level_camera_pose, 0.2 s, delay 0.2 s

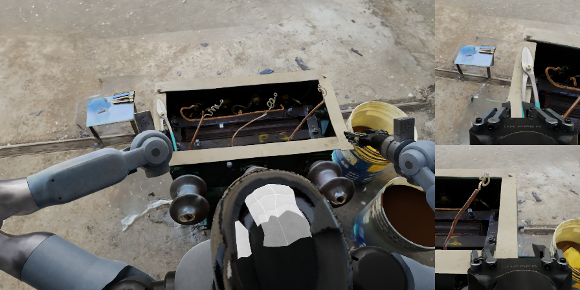R 454 838 540, -11 69 71, 99 1 15, 65. L -199 831 525, -15 76 63, 96 -4 28, 21. Camera 1545, 0 86 50, 100 0 0
R614709385489569571599501515065 L450708381485576563596496528021

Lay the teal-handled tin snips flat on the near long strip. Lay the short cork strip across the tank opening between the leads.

R611710386490570571599500513064 L457708386481578560594497533020
